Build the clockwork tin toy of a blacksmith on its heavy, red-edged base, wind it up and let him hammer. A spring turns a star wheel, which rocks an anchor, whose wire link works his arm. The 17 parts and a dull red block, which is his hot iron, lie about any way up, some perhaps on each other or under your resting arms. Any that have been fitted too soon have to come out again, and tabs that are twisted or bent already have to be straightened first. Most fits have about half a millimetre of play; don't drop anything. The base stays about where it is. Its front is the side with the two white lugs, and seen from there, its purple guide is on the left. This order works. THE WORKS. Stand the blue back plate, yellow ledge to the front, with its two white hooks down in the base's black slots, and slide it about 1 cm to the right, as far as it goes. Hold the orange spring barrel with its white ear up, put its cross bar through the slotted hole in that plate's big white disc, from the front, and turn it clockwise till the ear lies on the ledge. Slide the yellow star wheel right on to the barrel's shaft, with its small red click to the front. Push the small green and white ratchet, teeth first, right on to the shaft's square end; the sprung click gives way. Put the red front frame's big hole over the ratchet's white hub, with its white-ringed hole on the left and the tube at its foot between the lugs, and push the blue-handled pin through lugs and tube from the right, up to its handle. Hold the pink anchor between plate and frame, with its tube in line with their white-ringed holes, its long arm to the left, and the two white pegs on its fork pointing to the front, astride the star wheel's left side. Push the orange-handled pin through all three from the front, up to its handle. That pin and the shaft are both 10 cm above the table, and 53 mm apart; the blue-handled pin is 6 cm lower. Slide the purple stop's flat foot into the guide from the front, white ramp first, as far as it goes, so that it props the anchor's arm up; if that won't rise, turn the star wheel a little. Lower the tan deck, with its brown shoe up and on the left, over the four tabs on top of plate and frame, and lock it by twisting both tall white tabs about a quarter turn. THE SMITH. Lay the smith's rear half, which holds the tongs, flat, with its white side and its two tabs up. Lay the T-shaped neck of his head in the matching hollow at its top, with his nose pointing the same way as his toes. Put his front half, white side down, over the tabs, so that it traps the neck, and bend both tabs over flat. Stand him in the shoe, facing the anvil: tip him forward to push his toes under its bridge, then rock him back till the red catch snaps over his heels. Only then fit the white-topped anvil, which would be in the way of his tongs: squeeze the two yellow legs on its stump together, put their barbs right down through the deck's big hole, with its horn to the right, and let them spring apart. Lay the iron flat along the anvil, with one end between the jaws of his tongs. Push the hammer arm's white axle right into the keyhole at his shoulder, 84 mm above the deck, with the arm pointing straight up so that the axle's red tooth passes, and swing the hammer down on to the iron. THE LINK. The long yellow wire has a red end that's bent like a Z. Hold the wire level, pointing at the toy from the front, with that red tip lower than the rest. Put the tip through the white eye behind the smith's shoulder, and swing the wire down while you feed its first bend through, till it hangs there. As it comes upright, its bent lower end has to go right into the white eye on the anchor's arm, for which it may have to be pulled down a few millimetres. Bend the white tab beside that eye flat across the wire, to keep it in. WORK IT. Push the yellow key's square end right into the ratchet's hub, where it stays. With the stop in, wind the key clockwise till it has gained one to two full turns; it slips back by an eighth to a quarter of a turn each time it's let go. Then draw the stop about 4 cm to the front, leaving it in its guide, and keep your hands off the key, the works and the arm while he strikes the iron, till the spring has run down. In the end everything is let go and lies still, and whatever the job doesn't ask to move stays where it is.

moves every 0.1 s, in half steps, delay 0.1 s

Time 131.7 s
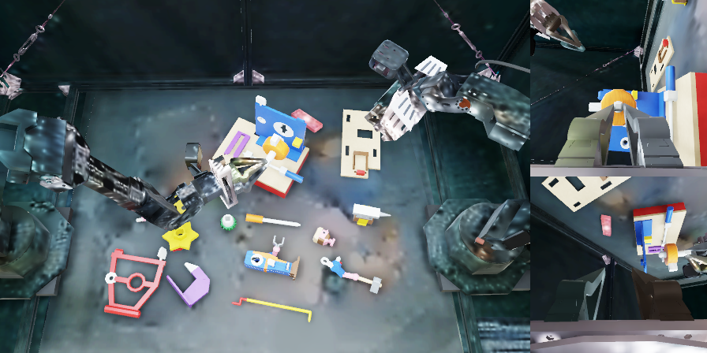C563 R552684379451577542437502422032 L504712367586496552507600496009

L503530523503500509491
L504524524503498506491
L505524523503498506491
L506522520501498507491
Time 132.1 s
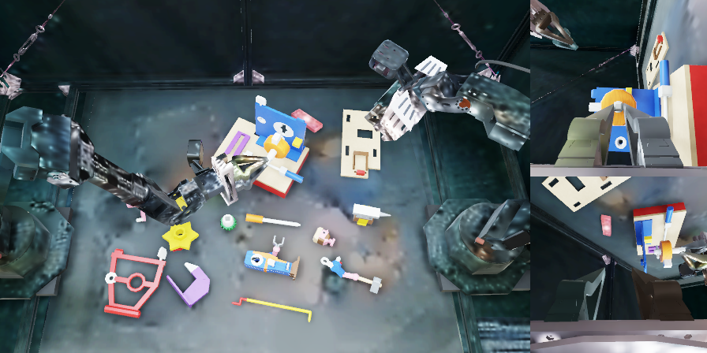C563 R552684379451577542437502422032 L504714370586498551504600497009

L506522520501500507491
L503522517
L501520513
L500520506
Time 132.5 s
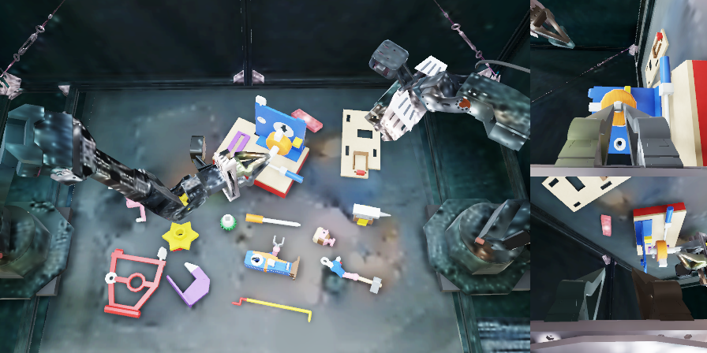C563 R552684379451577542437502422032 L505714372586499551503600497009

L499520504
L499516504
L499516504
L499514504
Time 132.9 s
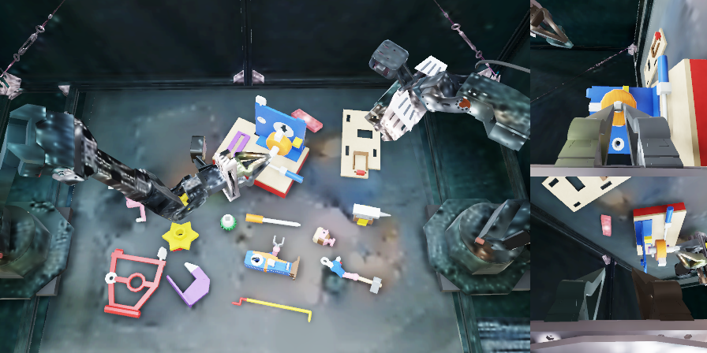C563 R552684379451577542437502422032 L505715372586499551503600497009

L499508504
L500504503
hold
hold
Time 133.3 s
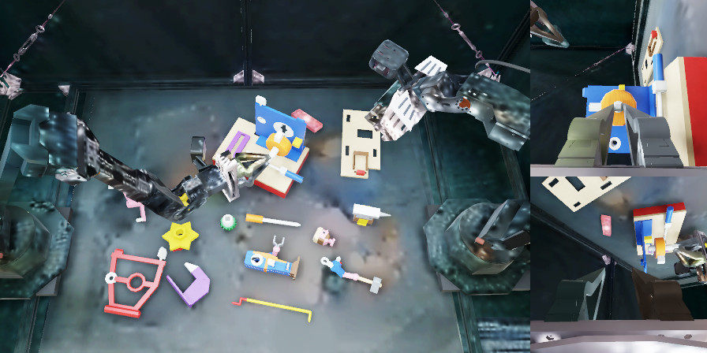C563 R552684379451577542437502422032 L505717373586500551502600498009

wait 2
L494498503499496499491
L490492504500494497491
L491492503
L496492499
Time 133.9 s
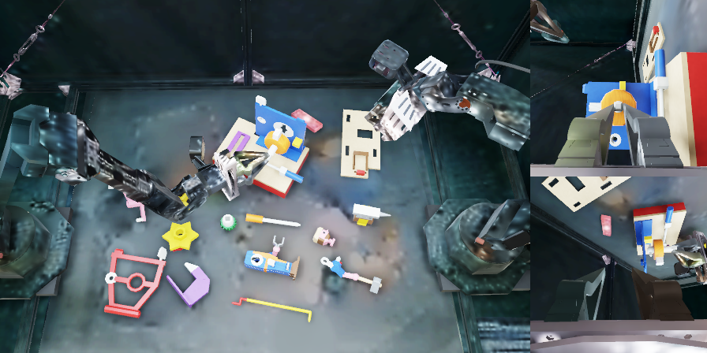C563 R552684379451577542437502422032 L505716374585499553502600497009

L499494496
L497496494
L499496493
L497494494
L499494496
L499496496
L500496494
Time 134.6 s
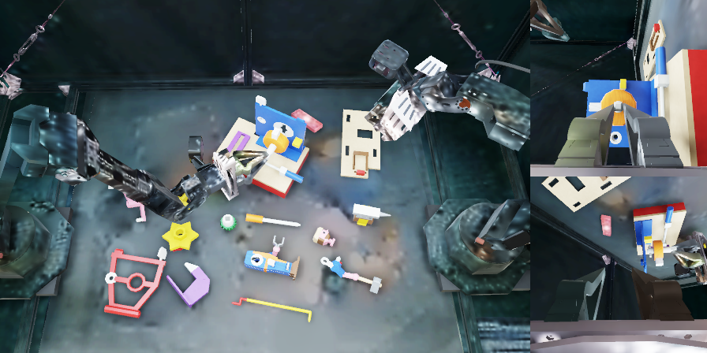C563 R552684379451577542437502422032 L504716374584499554502600498009

L501496496
L501498496
hold
hold
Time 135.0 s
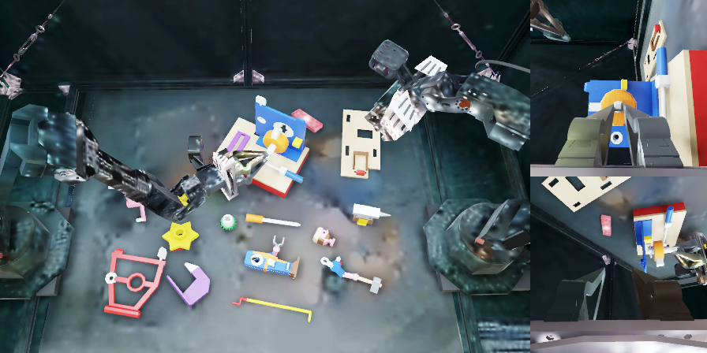C563 R552684379451577542437502422032 L504716374584499554503600498009

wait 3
L501500504
L504500507
L504500510
L506498514
L507498518
L507496521
